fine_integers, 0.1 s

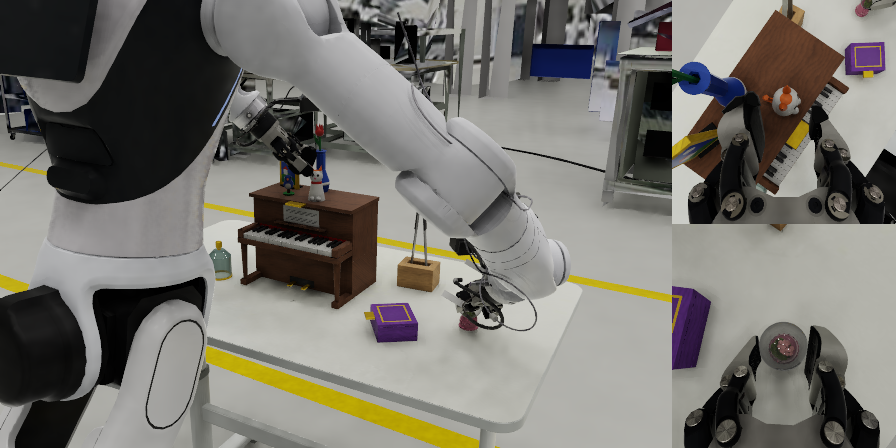R 406 -374 49, 54 55 -64, 71 -70 0, 44. L 409 -5 267, 41 -57 -71, -81 -59 0, 44. Camera -658 -730 565, 81 50 -31, 52 -85 0
40600,-37397,4874,-23823,-9943,-11092,4443,40860,-550,26693,23362,-11901,9613,4406

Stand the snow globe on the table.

40618,-37408,4692,-23799,-9960,-11130,2958,41625,-1516,25670,23323,-11913,9669,4532
